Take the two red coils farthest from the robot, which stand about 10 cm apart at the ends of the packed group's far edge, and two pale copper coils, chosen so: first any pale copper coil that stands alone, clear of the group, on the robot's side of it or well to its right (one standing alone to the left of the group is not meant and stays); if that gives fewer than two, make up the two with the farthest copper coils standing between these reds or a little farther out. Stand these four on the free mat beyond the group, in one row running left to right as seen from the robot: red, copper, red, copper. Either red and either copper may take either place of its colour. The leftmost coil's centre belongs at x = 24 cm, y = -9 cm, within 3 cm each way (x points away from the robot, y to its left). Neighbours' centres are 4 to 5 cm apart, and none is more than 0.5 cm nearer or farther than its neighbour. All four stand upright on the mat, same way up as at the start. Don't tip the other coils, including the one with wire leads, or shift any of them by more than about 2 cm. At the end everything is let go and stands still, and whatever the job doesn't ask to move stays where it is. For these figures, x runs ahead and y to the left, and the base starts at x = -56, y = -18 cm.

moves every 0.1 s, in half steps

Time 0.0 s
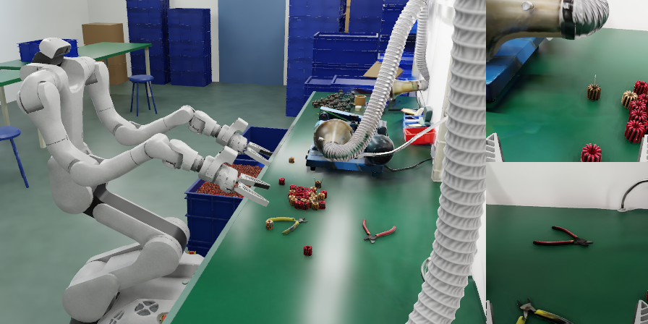C521 R519671628591542493491502400119e364653654 L528679739588546490489498401119e374654768 E500530

L502492496e502498502 B500500502 E500503
L508474483500504496500e508496503
L518446462499508490500e517490506
L526418441498510486500e525484509
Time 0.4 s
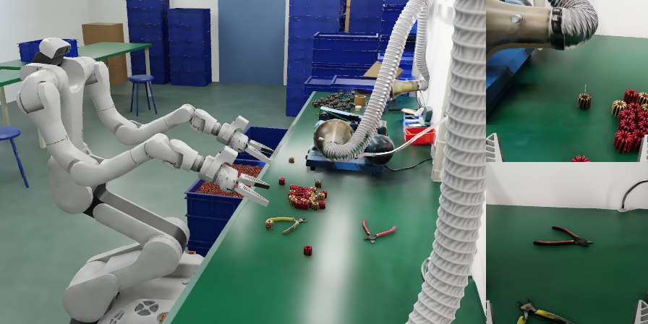C521 R520671628591542493491502400119e364653654 L530673733589543486486498401119e377652769 E500530

L530392426498512482500e536478512
L531372412500516478500e542472517
L523360401499520476500e547466521
L514352392499522476500e551458523
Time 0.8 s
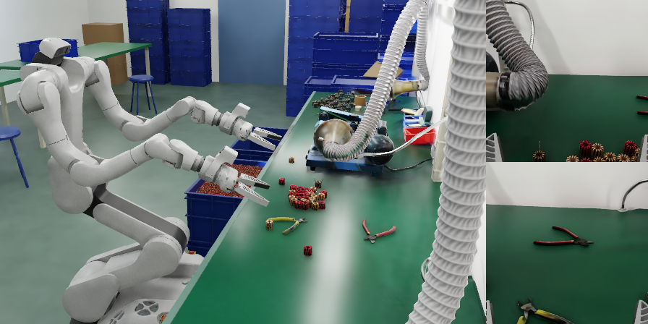C521 R520671628591542493491502400119e364653654 L534650713592530474473500404119e385647772 E500530

L501350381499522476500e553452524
L488356377500524478500e555446526
L474368378502526480500e555440528
L463384381504524481500e554434530
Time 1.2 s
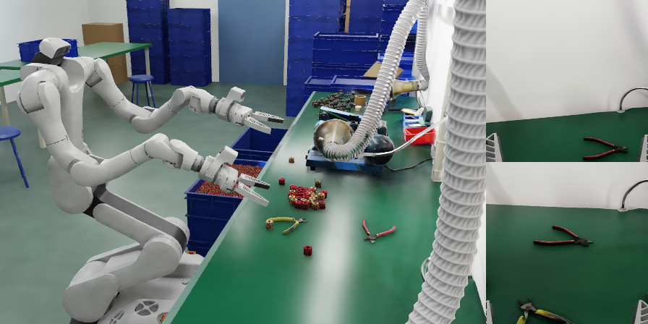C521 R520671628591542493491502400119e364653654 L529625686588519457456504410119e395636776 E500530

L453408388504524485500e550428531
L447432401507524489500e546424533
L445458422508520495500e542420536
L447484439510516501500e536416536
